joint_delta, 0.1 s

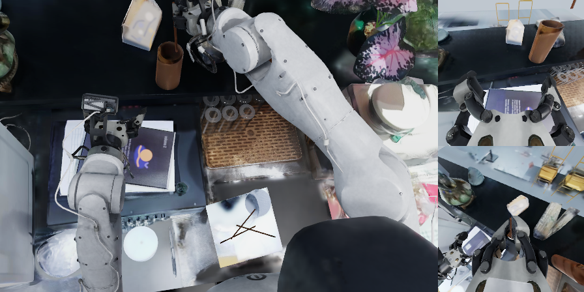R joints 40 -100 -46 -37 59 3 31, 693 94 489, 74 46 -49, 51 -86 -3, 3. L joints 72 -84 -92 -116 76 -5 -52, 561 236 295, 95 -16 -27, -16 -99 2, 120. Camera 163 188 1072, 33 -23 -92, -13 -97 20

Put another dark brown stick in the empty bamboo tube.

R452468488587483461500497
